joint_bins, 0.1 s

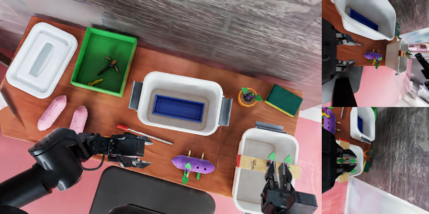R joints 61 -23 -10 -147 -24 26 -10, 269 -270 205, 85 7 -53, 9 -100 0, 18. L joints 22 41 -29 -128 -9 34 -45, 218 76 93, 10 -67 -73, -98 -18 3, 51. Camera 203 27 1049, 17 5 -99, 27 -96 0

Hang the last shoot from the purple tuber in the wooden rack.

128 128 128 128 128 128 128 43 119 118 116 135 120 129 129 126
